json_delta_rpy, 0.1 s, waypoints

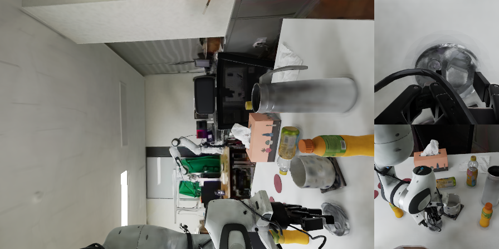R 400 -65 31, 0 0 -100, 75 66 0, 43. Camera 102 -614 386, 81 58 7, 5 6 -100

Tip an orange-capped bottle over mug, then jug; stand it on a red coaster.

{"arm": {"position": {"x": 1.2, "y": -14.1, "z": 20.0}, "rotation": {"roll": -0.5, "pitch": 0.1, "yaw": 0.4}, "grip": 0.50}}
